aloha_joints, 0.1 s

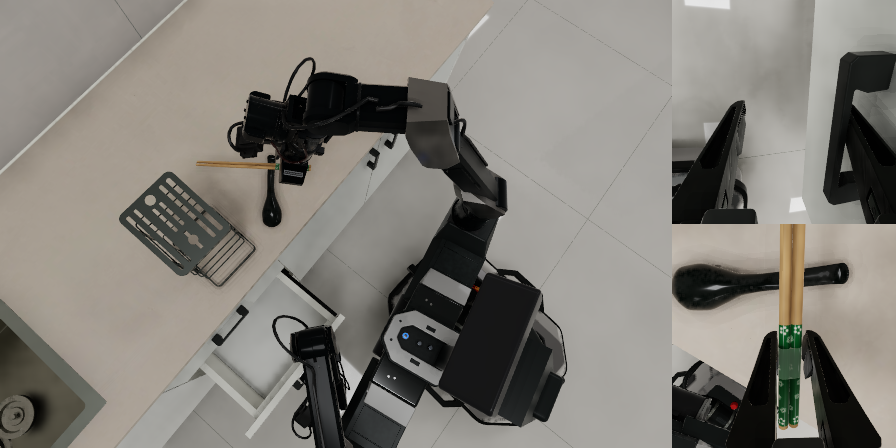R joints 24 124 -124 69 -1 -2, 399 -168 84, 33 17 -93, 44 -90 0, 14. L joints -51 175 -22 -65 20 -132, 141 229 -364, 24 19 -95, 96 -19 20, 61. Camera 174 37 802, 11 -20 -97, -88 -47 0
[-0.882, 3.059, -0.386, -1.133, 0.344, -2.301, 0.57, 0.418, 2.168, -2.165, 1.200, -0.014, -0.042, 0.13]

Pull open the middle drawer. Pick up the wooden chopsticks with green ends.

[-0.882, 3.062, -0.375, -1.150, 0.345, -2.297, 0.57, 0.418, 2.168, -2.165, 1.200, -0.014, -0.042, 0.00]
